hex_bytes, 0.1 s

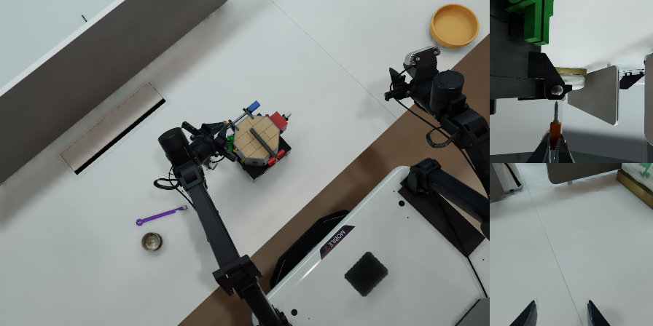R 384 931 453, -33 49 81, 93 3 36, 39. L -74 1001 325, 50 49 71, -82 0 58, 7. Camera 1200, -2 98 22, 100 2 0

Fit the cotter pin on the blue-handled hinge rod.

8008008008008008008B980D7FF8047F58017F3FFF
